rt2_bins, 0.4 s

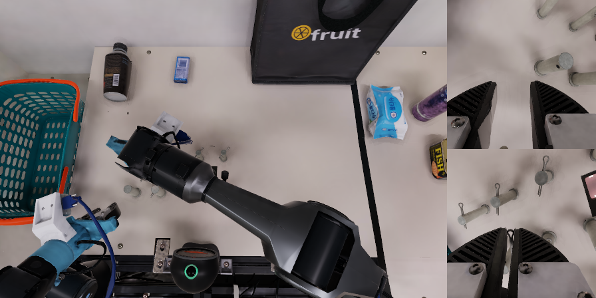R 246 154 99, 17 26 -95, -42 -86 -31, 7. L 144 257 61, 54 -10 -84, 25 -93 27, 32. Camera 107 -24 691, 29 1 -96, 1 -100 -1

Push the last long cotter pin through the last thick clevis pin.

0 124 137 117 131 131 113 248 128 128 128 128 128 128 167
